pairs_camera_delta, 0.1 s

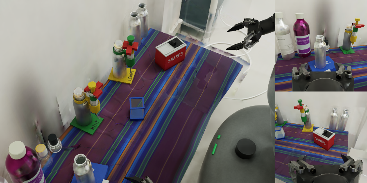R 327 -187 1306, -79 25 56, 21 -75 63, 97. L -50 263 967, -74 -12 66, 58 -62 53, 74. Camera 1068, 0 -62 -78

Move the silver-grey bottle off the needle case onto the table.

L: position x=-27 y=-9 z=+21 rotation rx=+2.8 ry=-4.0 rz=+0.1
